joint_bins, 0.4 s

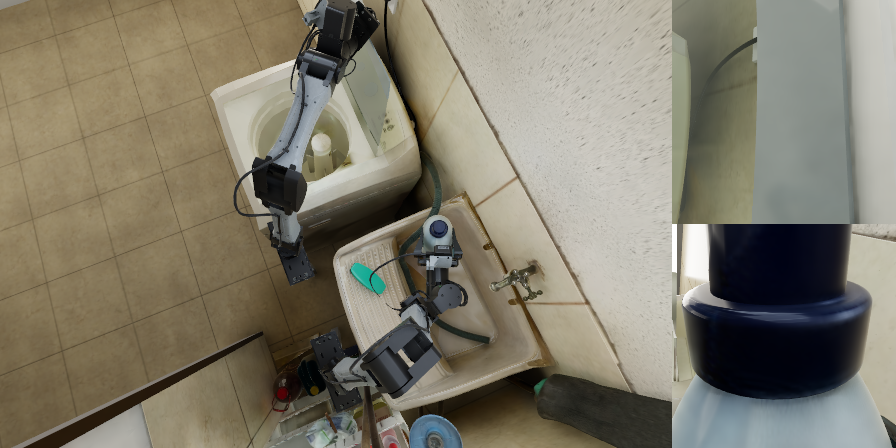R joints 17 114 43 71 -48 -15, 395 60 328, 43 90 -1, 88 -41 25, 75. L joints 47 103 108 -35 3 -64, 362 574 523, 62 61 -49, 61 1 79, 94. Camera 80 9 1233, 8 19 -98, 93 -37 0

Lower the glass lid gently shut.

128 128 128 128 128 128 104 155 105 101 127 157 144 225
